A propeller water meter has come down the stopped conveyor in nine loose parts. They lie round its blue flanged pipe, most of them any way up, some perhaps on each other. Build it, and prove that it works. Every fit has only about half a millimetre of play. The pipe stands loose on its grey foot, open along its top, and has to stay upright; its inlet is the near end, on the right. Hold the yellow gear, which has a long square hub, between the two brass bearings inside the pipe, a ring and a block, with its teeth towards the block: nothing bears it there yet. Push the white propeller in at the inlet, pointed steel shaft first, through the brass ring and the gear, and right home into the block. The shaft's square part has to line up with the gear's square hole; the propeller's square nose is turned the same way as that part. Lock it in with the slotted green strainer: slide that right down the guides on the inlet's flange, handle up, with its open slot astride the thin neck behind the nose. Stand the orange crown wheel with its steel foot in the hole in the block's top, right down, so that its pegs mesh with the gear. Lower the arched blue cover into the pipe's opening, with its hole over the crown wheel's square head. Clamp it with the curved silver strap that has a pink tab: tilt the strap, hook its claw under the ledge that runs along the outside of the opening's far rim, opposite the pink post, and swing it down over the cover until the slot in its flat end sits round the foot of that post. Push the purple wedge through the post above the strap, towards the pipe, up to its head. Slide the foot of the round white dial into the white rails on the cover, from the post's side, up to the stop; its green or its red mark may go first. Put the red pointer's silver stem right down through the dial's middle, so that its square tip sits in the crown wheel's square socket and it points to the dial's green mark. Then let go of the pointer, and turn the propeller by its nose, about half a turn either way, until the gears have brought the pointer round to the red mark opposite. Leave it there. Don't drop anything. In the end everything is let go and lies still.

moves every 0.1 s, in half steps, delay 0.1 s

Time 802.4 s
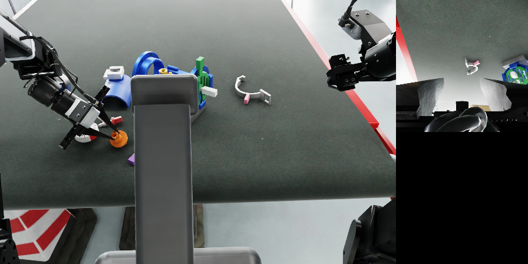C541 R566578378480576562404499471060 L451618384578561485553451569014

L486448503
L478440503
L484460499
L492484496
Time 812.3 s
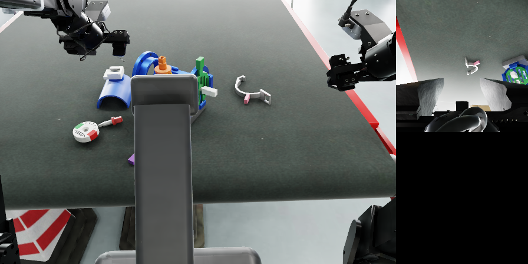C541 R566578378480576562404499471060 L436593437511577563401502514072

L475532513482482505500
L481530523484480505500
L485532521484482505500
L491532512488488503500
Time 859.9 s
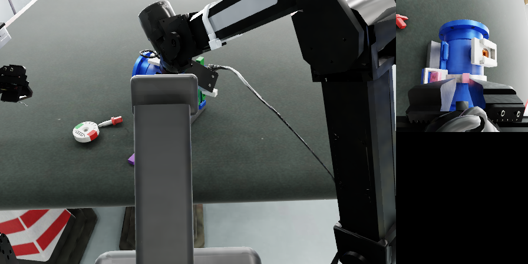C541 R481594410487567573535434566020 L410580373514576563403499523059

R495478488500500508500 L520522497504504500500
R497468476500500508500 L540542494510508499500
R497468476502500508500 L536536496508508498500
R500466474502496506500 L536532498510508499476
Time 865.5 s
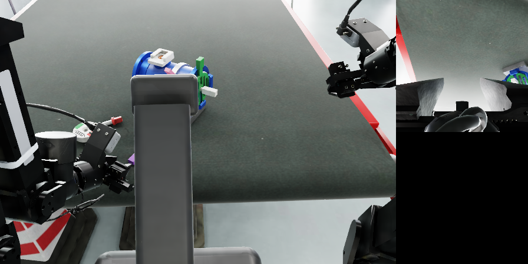C541 R567582376482579559404499471060 L454624370539551577413494549036

R493474510510502505500
R496480508508502504500
R498486506506500502500
R498492504
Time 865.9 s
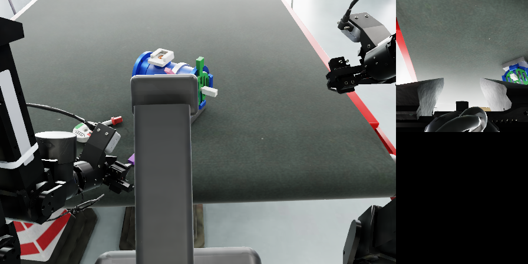C541 R566579377481577561404499471060 L454624370539551577413494549036

R500496502
hold
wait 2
L507506512
L513514523
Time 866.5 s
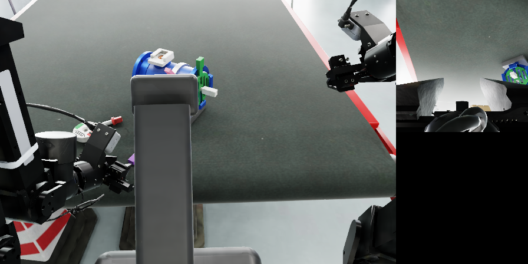C541 R566579377480576562404499471060 L455625372539551576413494549036

L514514527
L511510523
L509508517
L507508512
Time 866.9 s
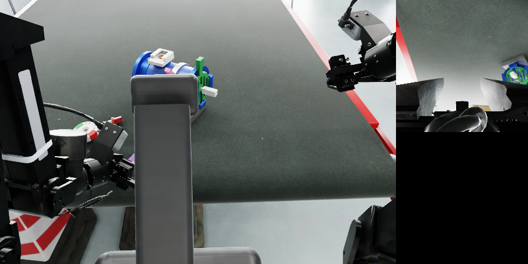C541 R566579377480576562404499471060 L457627375539551576413494549036

L507506510
L505504510
L504502506500500500464
L502500502500500500464
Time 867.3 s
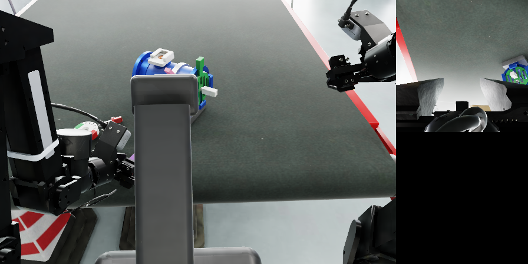C541 R566579377480576562404499471060 L457628377539551577413494549022

L500500500500500500478
L500502500498500500486
L502500500500500500486
L500502500500500500485
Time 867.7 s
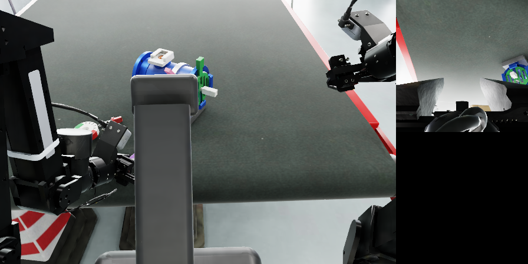C541 R566579377480576562404499471060 L457628377539551577413494549016

L500486498
L498472494
L493456486
L489450477
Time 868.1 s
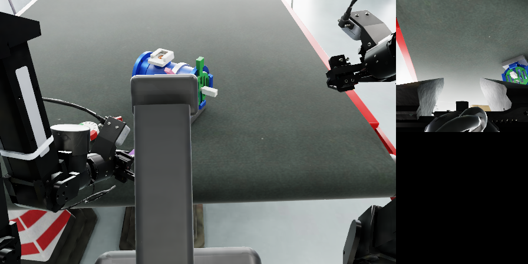C541 R566579377480576562404499471060 L457622376539550577413493548016

L493472484
L499498490494502502490
L500508494
hold
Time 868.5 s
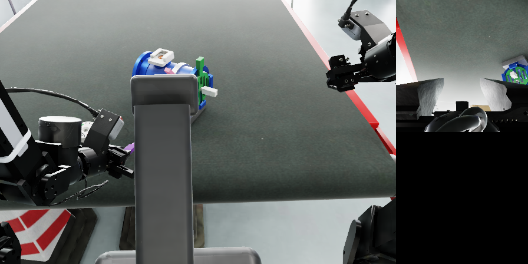C541 R566579377480576562404499471060 L456619374539552576413494548016

hold
L502496502
hold
L513474519502500496490
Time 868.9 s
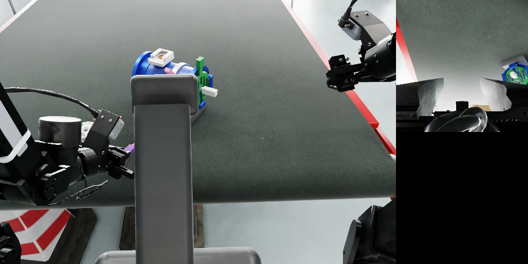C541 R566579377480576562404499471060 L456618374539551576413494549016

L524450535
L535428550500496494490
L535424552498494494490
L533436550496494494490
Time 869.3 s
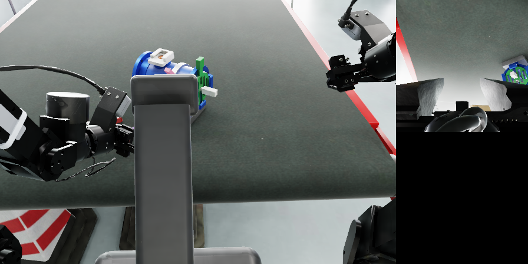C541 R566579377480576562404499471060 L463603385541547578413496548016

L529448546496494496490
L518476531496496498490
L509496519
L505510514
